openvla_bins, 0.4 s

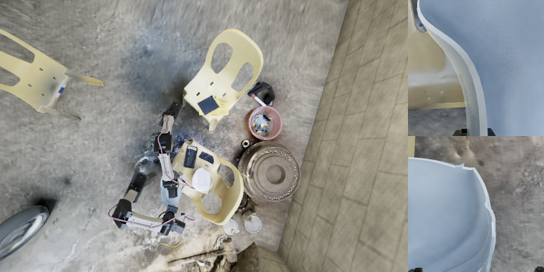R -217 498 1270, -5 3 100, -33 94 -4, 50. L -223 292 1353, -14 8 99, -57 81 -14, 6. Camera 1494, 0 -5 -100

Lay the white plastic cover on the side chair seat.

156 90 126 121 133 181 143 137 83 114 128 128 128 0
